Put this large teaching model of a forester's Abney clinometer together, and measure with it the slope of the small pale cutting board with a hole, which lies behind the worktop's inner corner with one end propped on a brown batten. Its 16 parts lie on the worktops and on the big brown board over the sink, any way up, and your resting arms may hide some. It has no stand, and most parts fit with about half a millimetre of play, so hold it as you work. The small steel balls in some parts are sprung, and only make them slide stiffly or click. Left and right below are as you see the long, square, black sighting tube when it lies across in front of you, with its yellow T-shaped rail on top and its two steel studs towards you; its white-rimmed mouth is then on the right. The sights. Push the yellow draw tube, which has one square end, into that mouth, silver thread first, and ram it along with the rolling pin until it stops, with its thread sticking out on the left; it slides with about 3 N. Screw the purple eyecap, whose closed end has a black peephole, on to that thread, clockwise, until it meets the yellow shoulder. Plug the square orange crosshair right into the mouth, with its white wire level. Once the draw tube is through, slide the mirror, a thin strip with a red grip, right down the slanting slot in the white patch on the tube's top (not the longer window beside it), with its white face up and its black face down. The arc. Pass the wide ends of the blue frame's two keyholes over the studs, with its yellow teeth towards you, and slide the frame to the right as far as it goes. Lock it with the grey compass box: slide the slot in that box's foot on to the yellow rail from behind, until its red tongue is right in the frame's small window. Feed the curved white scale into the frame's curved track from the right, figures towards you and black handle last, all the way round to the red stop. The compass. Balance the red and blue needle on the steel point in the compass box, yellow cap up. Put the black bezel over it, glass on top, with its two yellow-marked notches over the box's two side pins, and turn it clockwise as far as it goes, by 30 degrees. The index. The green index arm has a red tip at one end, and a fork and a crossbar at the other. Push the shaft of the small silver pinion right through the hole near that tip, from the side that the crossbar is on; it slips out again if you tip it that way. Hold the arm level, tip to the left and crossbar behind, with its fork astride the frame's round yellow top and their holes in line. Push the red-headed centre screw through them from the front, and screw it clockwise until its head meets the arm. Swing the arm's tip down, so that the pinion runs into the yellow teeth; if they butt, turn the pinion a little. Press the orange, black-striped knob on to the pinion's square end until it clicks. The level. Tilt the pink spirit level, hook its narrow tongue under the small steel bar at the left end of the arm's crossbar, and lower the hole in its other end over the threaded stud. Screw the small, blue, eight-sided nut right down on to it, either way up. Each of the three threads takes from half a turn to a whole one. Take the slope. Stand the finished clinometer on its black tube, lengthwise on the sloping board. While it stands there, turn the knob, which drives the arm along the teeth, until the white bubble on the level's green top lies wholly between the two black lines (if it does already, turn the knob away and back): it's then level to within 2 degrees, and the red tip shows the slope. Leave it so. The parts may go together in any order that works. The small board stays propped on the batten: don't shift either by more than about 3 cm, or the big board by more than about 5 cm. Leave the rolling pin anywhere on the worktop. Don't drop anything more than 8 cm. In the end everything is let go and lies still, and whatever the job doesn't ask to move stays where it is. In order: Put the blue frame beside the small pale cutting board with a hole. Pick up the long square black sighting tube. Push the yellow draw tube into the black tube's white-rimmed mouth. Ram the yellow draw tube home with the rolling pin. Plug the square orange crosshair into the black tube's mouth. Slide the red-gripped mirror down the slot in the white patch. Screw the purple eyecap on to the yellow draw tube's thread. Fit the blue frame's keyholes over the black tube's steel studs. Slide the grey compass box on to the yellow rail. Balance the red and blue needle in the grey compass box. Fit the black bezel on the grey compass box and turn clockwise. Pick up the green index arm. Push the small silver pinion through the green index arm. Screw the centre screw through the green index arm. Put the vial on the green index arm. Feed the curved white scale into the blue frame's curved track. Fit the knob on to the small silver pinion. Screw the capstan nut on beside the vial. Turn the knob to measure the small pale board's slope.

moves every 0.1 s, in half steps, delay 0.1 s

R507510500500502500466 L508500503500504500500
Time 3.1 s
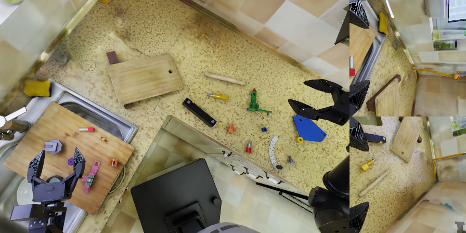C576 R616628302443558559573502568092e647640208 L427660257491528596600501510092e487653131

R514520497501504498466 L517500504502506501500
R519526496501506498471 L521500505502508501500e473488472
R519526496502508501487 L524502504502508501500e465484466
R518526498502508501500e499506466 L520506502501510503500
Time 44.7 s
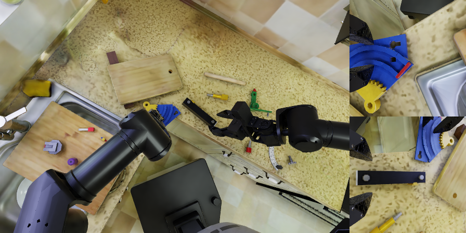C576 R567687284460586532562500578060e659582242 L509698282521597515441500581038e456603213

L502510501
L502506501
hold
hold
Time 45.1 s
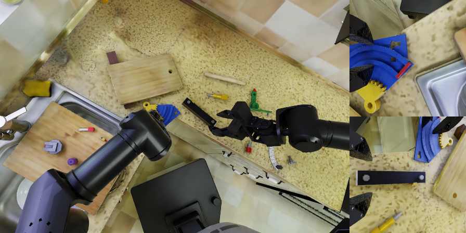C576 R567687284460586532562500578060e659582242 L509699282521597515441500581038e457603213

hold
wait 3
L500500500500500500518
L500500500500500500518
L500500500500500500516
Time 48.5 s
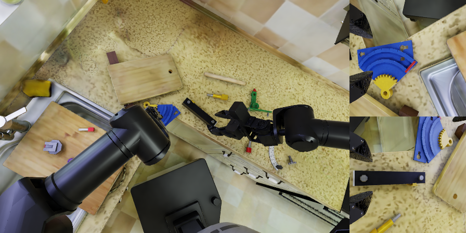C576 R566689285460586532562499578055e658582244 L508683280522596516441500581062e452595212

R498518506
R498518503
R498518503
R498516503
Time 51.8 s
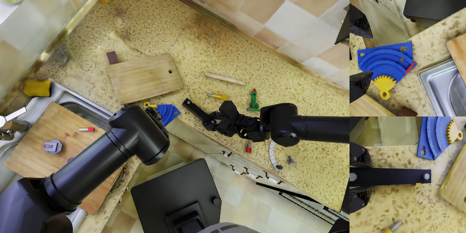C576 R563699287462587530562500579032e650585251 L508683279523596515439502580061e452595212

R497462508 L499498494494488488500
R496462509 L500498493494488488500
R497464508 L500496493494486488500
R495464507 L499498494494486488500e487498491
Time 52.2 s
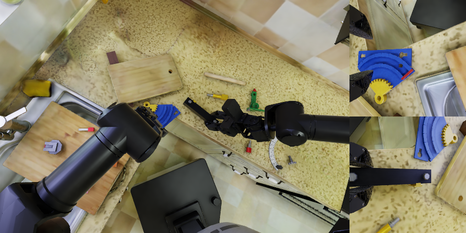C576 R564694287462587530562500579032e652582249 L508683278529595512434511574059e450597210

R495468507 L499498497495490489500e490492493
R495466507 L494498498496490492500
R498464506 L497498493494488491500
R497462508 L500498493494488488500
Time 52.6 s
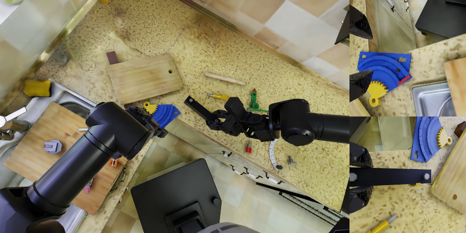C576 R564688287462587530562500579032e654580248 L508682276535593511429519568059e448597208

R497462508 L500498493494488488500
R495470507 L499498494495490489500
R495470507 L500496493493484485500
R497466505 L501494488489476480500
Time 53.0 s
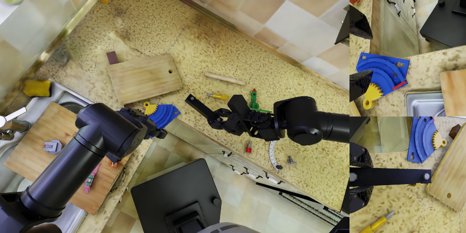C576 R563683287462587530562500579032e656579246 L508682274542590510426528561059e446599206

R497472508 L497496493490482486500
R497484508 L498496492489482485500e486504485
R499494504 L505492486488476479500
R498496503 L495498487486472478500
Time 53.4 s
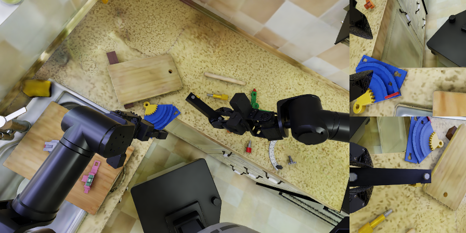C576 R563679288462587530562500579032e657578245 L509680272552585509422542547059e443601202

R498496503 L496498485484470477500
R498496503 L501494488484470477500
R498496503 L499494487483470479500
R498496503 L498496489482472480500
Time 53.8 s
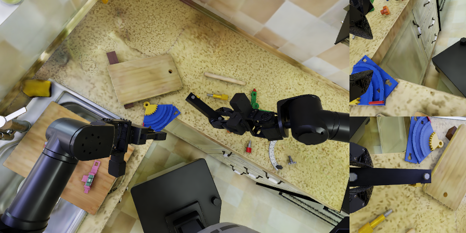C576 R563679288461587531562500579032e657578245 L509679268562577511423559525059e439605196

L498496489482472480500
L500496490482470480500
L501498488479470481500
L502500487478472482500
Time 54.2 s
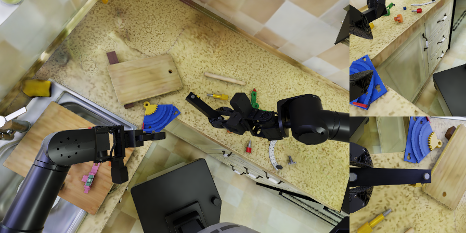C576 R563679288461587531562500578032e657578245 L509678266570569515430571501059e437609190

L501502488478472482500
L499504487477474484500
L499506487477474484500
L501504488476474486500
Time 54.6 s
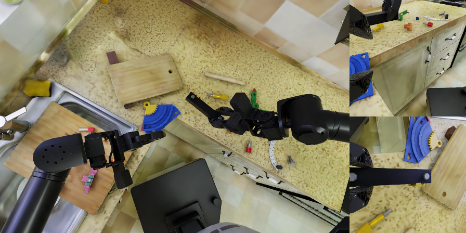C576 R563679288461587531562500578032e657578245 L510677264575563519442578476059e434611184

L499508487473474486500
L501506488473476486500
L501508488473476486500
L500508490472478488500
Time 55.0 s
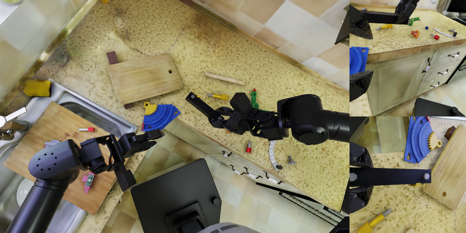C576 R563679288461587531562500578032e657578245 L510677263578559522456576452059e433613179

L498510489469478488500
L496508492469478488500
L494510491469480488500
L496508492468480490500
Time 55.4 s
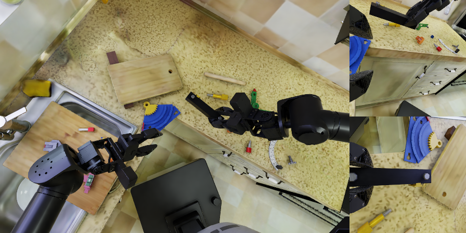C576 R563679288461587531562500578032e657578245 L509678262580556523473567431059e432614175

L495506494468480490500e500510483
L493502493468482490500e499510484
L491498496468482490500
L489496498468482490500
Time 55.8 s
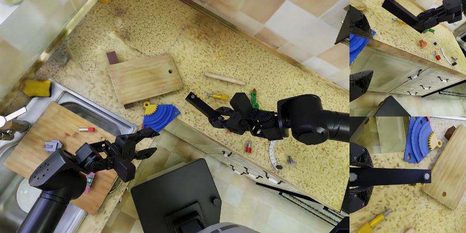C576 R563679288461587531562500578032e657578245 L507679260581556520488549414059e431615172

L489496498466484489500
L488496496466484489500
L487496498468484490500
L483494496467486492500
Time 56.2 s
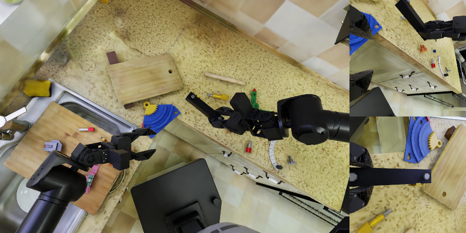C576 R563679288461587531562500578032e657578245 L505678259583553517502527404059e431614171

L483492496465486491500
L482492497465486491500
L482492495465488491500
L480490498466488489500
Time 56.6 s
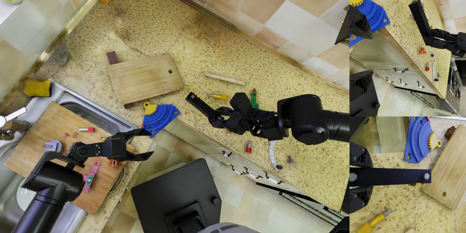C576 R563679288461587531562500578032e657578245 L501677257586550510514497401059e430612172

L480488498468486490500
L481488496467486492500
L479486495465488491500e502502501
L476486496466488489500e502504504
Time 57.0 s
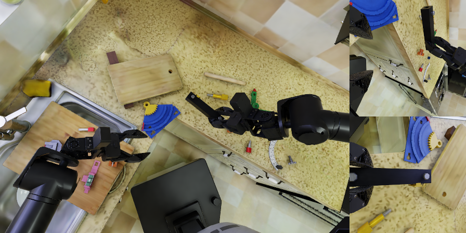C576 R563679288461587531562500578032e657578245 L497675256588547506521471407059e430611173

L481484496466486489500
L480488494466486489500
L479486495470488491500
L485492497479492495500
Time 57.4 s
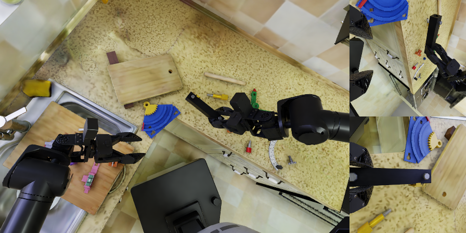C576 R563679288461587531562500578032e657578245 L494672254591541504526450417059e430611173

L489490498482494495500
L492490494478494492500
L486492495478492492500
L492494497488494496500
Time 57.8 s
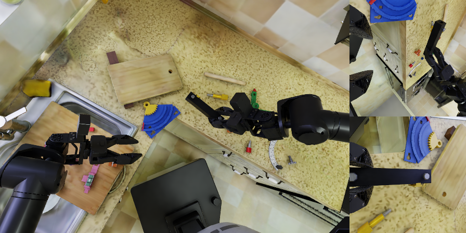C576 R563679288461587531562500578032e657578245 L491670252593536503527436428059e429610174

L492496497489496498500
L493494495486496495500
L491494496483494496500
L493494495486496495500
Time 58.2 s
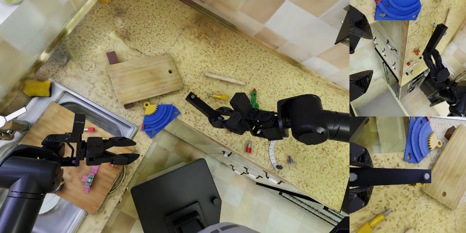C576 R563679288461587531562500578032e657578245 L489669252594534503528430435059e429609175

L492494497488496496500
L496498499494498498500
L498498499494498498500
L499496497492498497500
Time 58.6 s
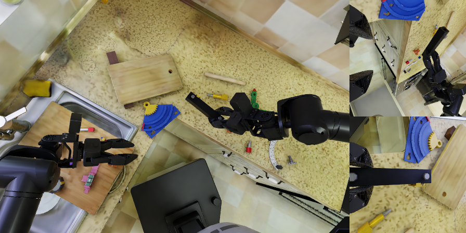C576 R563679288461587531562500578032e657578245 L487668251595532503528425441059e429609175

L497496498491496499500
L497496498491496499500
L494496498492498497500
L494496498492498497500
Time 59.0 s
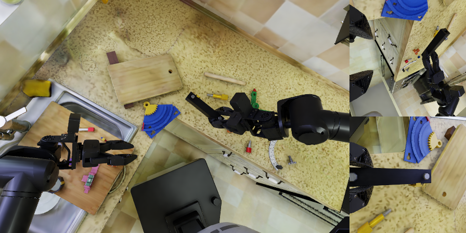C576 R563679288461587531562500578032e657578245 L487667250595531503528421446059e429608176

L496498499491496499500
L497498498492496497500
L497498498492498497500
L495498497491498499500
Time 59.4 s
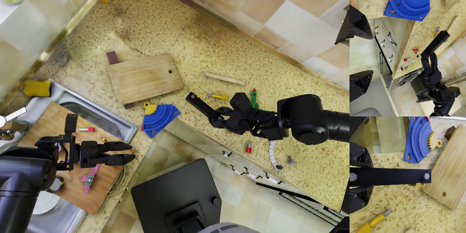C576 R563679288461587531562500578032e657578245 L486667249596529503527417451059e429608176

L497496498491498499500
L497496498492496497500e503508499
Le503510499
hold
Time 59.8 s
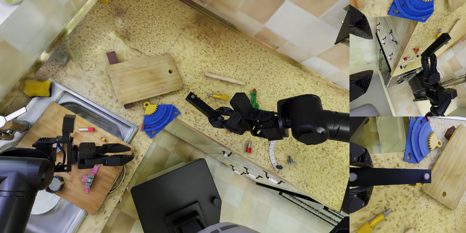C576 R563679288461587531562500578032e657578245 L485666249596528504527414456059e429608176

hold
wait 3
R503500502e502500497
R509498508503500502490e507500493
R516494519506498502490e512498486
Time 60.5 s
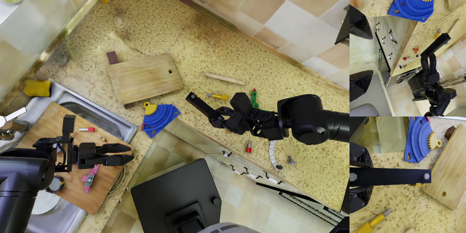C576 R563678289461587531562500578032e657578245 L485666249596528504527414456059e430609176

R523492526509498501490e518496481
R530488530511496502490e521498476
R537486535512496504490e527500468
R538484536512494504490e529504464
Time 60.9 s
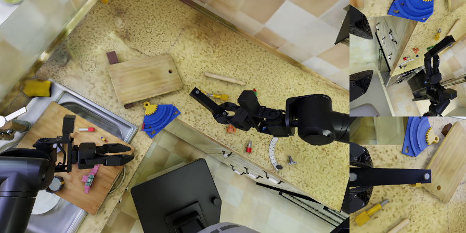C576 R568676294458584536560495580032e661578241 L485666249596528504527414456059e430609176

R536484532511492505490e530510460
R536486529513490506490e531518456
R531490522513488506490e529526454
R518492513512484508490e526536455
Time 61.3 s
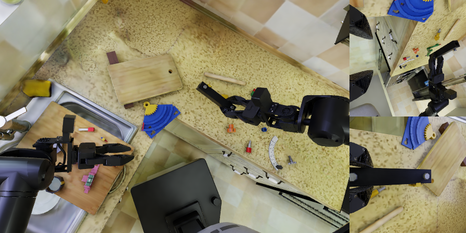C576 R575673300452578540554490584032e667580232 L485666249596528504527414456059e430609176

R505498503510482510490e520544460
R491504492509478508490e513554463
R472508481507472507490e506570470
R445504477509468508490e495578479
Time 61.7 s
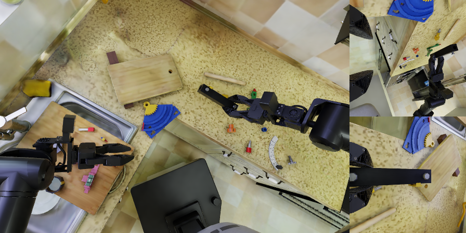C576 R575673299442573537541487590032e670590224 L485666249596528504527414456059e430609176

R427504469510464510490e485580490
R414506460510460507490e476580500
R399506452509456504490e465578512
R390500448512454504490e456574525
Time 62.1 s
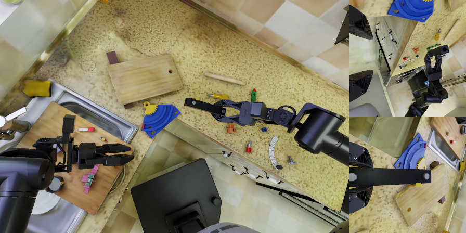C576 R560675292431568524516482597032e667605223 L485666249596528504527414456059e430609176

R383496444514450500490e447568534
R382494438517448497490e439560543
R386490440519448494490e432550550
R394486442521448490490e428538555
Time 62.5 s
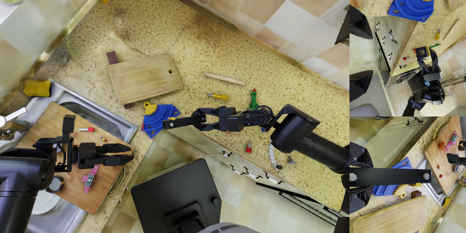C576 R538675281427568506481471594032e656618229 L485666249596528504527414456059e430609176

R402484445525450488490e426528558
R413484450527452485490e427516557
R426486456529456483490e428508555
R439486465529462483490e433498551
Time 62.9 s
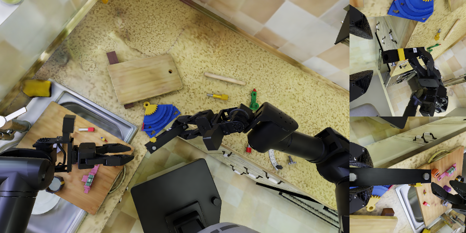C576 R521673270434575494447460575032e642624240 L485666249596528504527414456059e430609176

R451488473527466485490e441492547
R460490480526470484490e446488540
R470492487523476484490e453488533
R477492491520482489490e463488525
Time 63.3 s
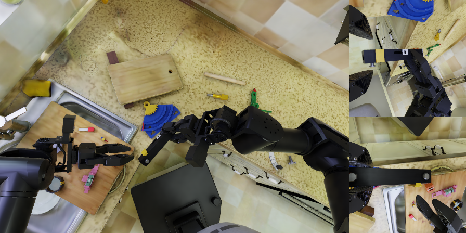C576 R512670265445583495427455552032e631623248 L485666249596528504527414456059e430609176

R485494494515488493490e476490517
R493498495508494496490e486494510
R498500496e492498504
hold
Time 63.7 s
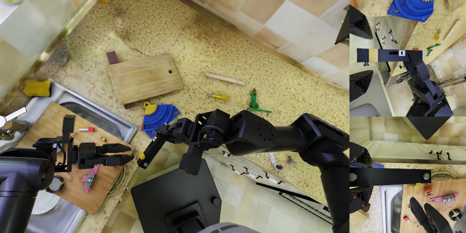C576 R509669265449586499422454542032e626621252 L485666249596528504527414456059e430609176

hold
hold
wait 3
L514504500500502500491
L529508500500502500491
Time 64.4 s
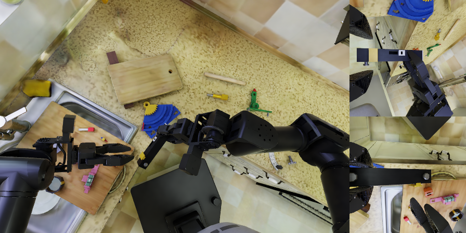C576 R509669264449586499422454542032e626621252 L485666249596528504527414456058e430609176

L547512499500502500493
L550514498
L534508497
L528506498
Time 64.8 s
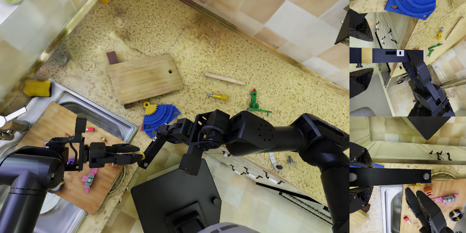C576 R509669264449586499422454542032e626621252 L493669249596528503527414456051e431611177

L528506502
L530506499
L521504498
L516504499
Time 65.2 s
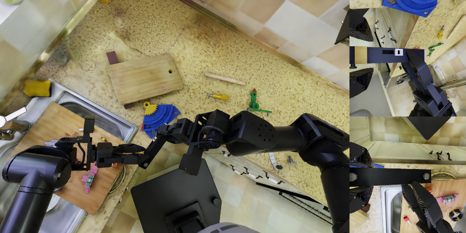C576 R509669264449586499422454542032e626621252 L498670249596528503527414456051e432612177

L516504501
L519502501
L517502500
L514502500
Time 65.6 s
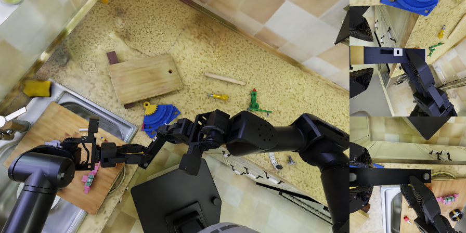C576 R509669264449586499422454542032e626621252 L501671249596528503527414456051e432613177

L513502499
L507500500500500500460
L504500501500500500460
L502498501500500500460
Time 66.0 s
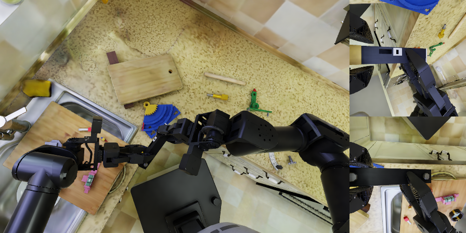C576 R509669264449586499422454543032e626621252 L502672249596528503527414456037e432614177

L502498501500500500469
L502500501500500500469
L502500501500500500469
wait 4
R498500499500500500514
R498500499500500500514
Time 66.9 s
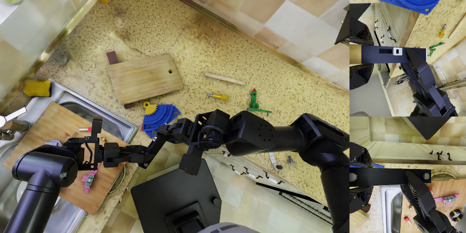C576 R509669265449586499422454543032e626621252 L502672249596528503527414457032e433614177

R498500499500498500512
R503502502499500497506 L498496499
R505504503 L498496499
hold
